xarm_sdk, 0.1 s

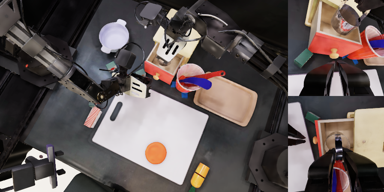R 170 40 160, 3 22 -97, 99 -11 0, 11. L 79 58 85, 68 -43 -59, -10 -86 50, 2. Camera -118 -12 717, 21 10 -97, 42 -91 0
right.set_servo_cartesian([169.7, 39.7, 159.8, 179.9, -12.8, 83.6])
right.set_gripper_position(178)
left.set_servo_cartesian([78.7, 57.9, 84.9, 139.8, -38.9, 21.1])
left.set_gripper_position(25)

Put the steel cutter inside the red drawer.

right.set_servo_cartesian([171.7, 39.5, 161.3, 179.9, -13.4, 83.7])
right.set_gripper_position(3)
left.set_servo_cartesian([78.8, 57.9, 85.1, 139.8, -38.9, 21.1])
left.set_gripper_position(27)
